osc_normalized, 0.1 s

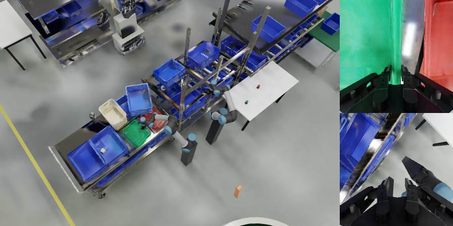R 266 -273 896, -5 4 -100, -78 -62 1, 38. L 592 664 561, 0 0 -100, 15 -99 0, 22. Camera -705 1328 3835, 34 -30 -89, -65 -76 1

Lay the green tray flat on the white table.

[-0.049, 0.048, 0.087, 0.033, 0.037, -0.100, 0.10, -0.058, 0.023, 0.120, -0.002, 0.004, -0.002, 1.00]
